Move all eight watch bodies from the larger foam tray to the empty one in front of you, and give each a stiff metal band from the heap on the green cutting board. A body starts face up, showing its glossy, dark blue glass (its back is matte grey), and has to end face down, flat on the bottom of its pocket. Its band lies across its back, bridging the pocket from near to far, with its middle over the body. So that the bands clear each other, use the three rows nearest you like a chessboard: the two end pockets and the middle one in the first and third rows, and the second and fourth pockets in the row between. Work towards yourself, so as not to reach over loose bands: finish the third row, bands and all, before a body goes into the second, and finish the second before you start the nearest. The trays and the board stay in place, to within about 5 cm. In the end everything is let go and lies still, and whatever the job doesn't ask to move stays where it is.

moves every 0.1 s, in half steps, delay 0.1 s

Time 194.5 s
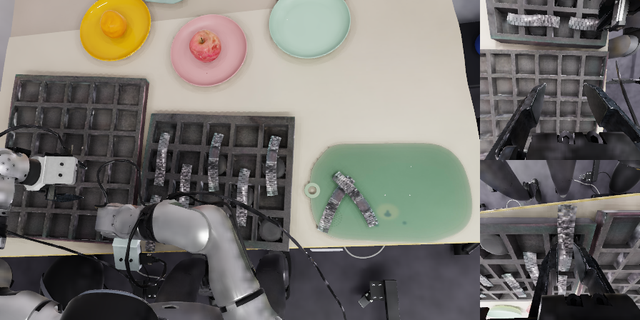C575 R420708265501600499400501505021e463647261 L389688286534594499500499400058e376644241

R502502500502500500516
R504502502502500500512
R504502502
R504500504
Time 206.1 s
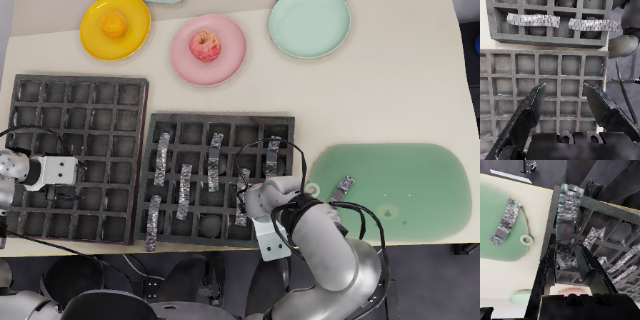C575 R482697271500600499402500479025e512626251 L389688286534594499500499400058e376644241

R433494490500512502490
R425494490502514502490
R407494483502514500490e446498531
R433492490502512502490e465502520
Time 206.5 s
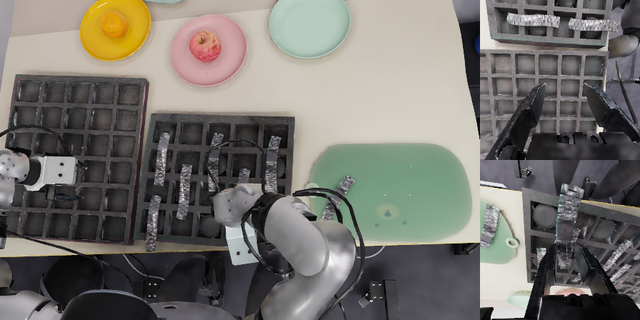C575 R471697269502600499401502486025e504625256 L389688286534594499500499400058e376644241

R433496490502514502490
R435500490502516500490
R431504486500516500490
R443500489502516502490
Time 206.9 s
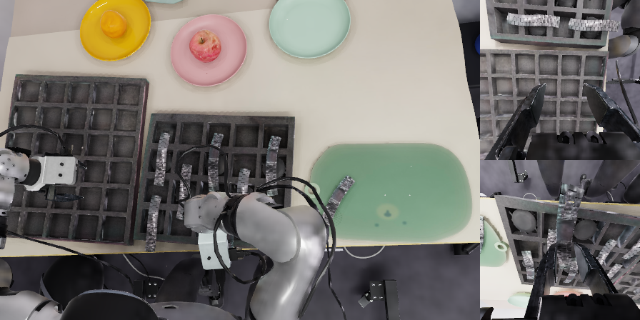C575 R461698267504600499400504494025e496626260 L389688286534594499500499400058e376644241

R452498495502514502490
R466504498502512502490
R474508499502510502490
R480510499502508504490
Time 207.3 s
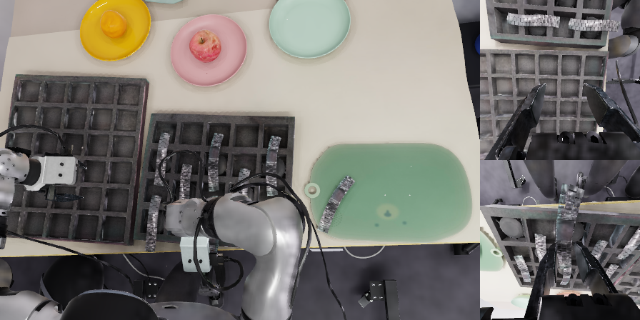C575 R456700266506600499400506501025e490627262 L389688286534594499500499400058e376644241

R482510497500508504490
R482510499500506504490
R482512497500506502490
R484510499
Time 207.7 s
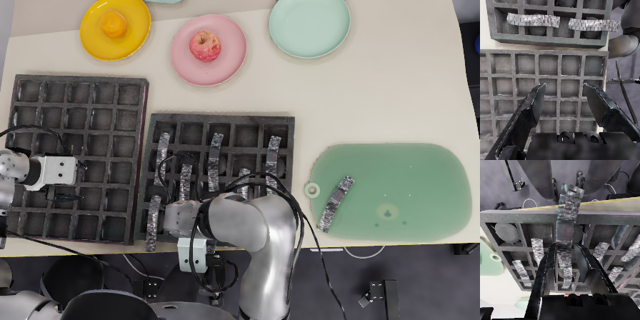C575 R454703266506600499400506505025e488628262 L389688286534594499500499400058e376644241

R486504499
R490500501
R490498499
R492496498
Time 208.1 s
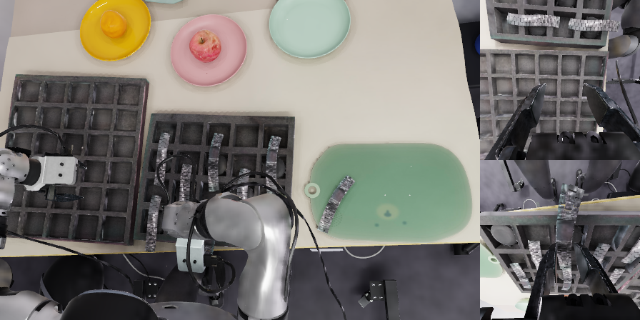C575 R454704266506600499400506507025e487629263 L389688286534594499500499400058e376644241

R492496498
R492496498
R492496498
R494498498
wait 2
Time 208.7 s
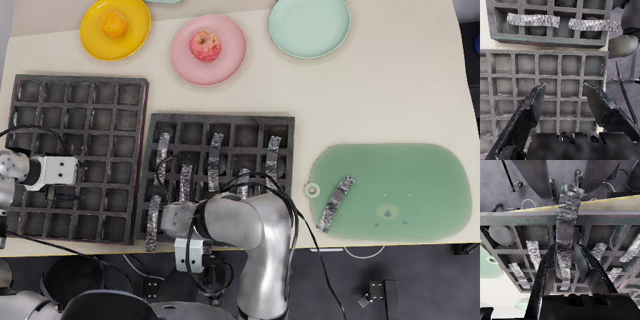C575 R453703266505600499400505507025e487629263 L389688286534594499500499400058e376644241

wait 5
R500506504502500502490
R500512506
R503518510504498504490
R505520512506498504490
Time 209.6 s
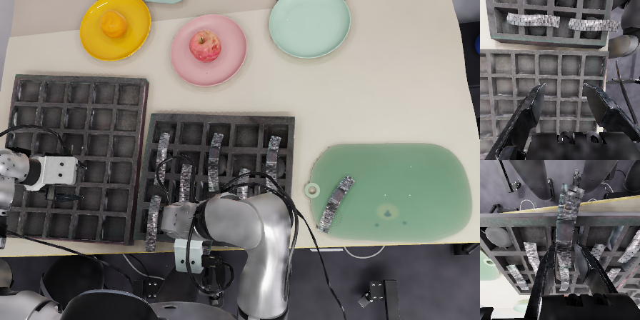C575 R452705265503600499400503506025e486630263 L389688286534594499500499400058e376644241

R503520512
R504518506
R504514504
R504510506
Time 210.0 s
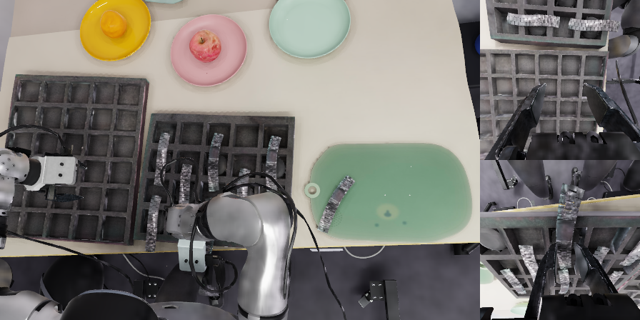C575 R452708266501600501400501506025e486632264 L389688286534594499500499400058e376644241

R504508504
R504506504
R504504504500500498514
R504502504500500498512
